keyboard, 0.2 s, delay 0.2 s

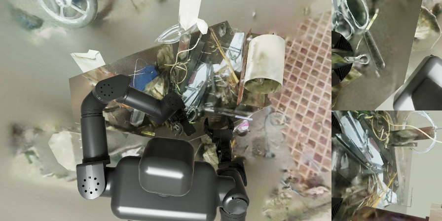R 265 1151 338, -5 30 95, 100 0 6, 94. L 60 1216 322, 0 100 0, -85 0 -53, 18. Camera 1254, 1 95 30, 100 -1 0

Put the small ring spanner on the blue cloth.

L> f4
